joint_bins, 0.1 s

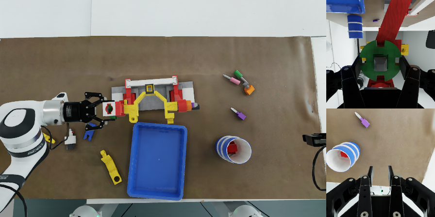R joints 11 -24 -15 -121 -6 97 -5, 430 -455 307, 0 0 -100, 9 -100 0, 32. L joints -12 6 10 -127 -81 99 -48, 531 191 197, 6 -97 -24, 100 6 1, 67. Camera 459 2 858, 12 0 -99, -1 -100 0

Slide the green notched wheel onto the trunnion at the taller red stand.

128 128 128 128 128 128 128 95 128 128 128 128 128 128 129 78
